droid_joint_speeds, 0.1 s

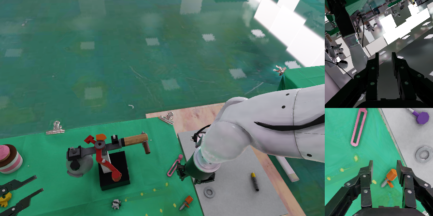R joints 110 -66 -131 68 93 44 -16, 454 -245 80, 16 -3 -99, -45 -89 -5, 40. L joints -64 22 96 -68 -26 70 -93, 391 131 373, 50 -86 -9, 79 41 45, 22. Camera 220 -48 763, 63 -19 -75, -20 -98 7

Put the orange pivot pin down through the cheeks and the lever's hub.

[-0.05, 0.02, 0.16, -0.34, 0.46, 0.28, 0.05, 0.58, 0.00, 0.00, 0.00, 0.00, 0.00, 0.00, 0.00, 0.77]
